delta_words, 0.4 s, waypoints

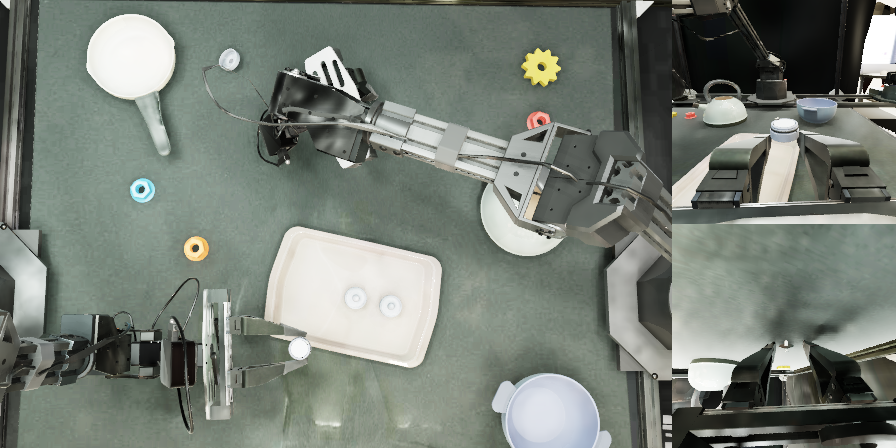R 81 844 251, 49 85 17, -33 0 94, 38. L -24 761 -62, 100 -8 0, 0 0 -100, 24. Camera 856, 3 99 11, 100 -3 0

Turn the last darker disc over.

R right 1 down 1 near 1 close 25 L right 0 tipaway 0 close 9
